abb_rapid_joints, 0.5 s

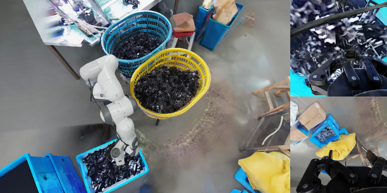R joints -3 -62 -8 -160 -2 125 -7, 320 -617 974, 45 -11 -88, 28 96 2, 88. L joints -64 76 -13 -98 62 166 -90, -110 -44 292, 0 0 -100, 81 59 0, 30. Camera 71 -149 1688, 15 37 -92, 93 -38 0
T_ROB_R: MoveAbsJ [-3.0,-62.3,-7.8,-160.5,-1.8,125.4,-6.9], vmax, fine, tool0;
T_ROB_R: g_MoveTo 87.6;
T_ROB_L: MoveAbsJ [-64.3,76.3,-13.0,-97.5,61.8,165.9,-90.4], vmax, fine, tool0;
T_ROB_L: g_MoveTo 30.0;

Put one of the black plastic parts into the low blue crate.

T_ROB_L: MoveAbsJ [-64.7,78.9,-12.7,-94.8,61.7,166.1,-90.0], vmax, fine, tool0;
T_ROB_L: g_MoveTo 0.4;
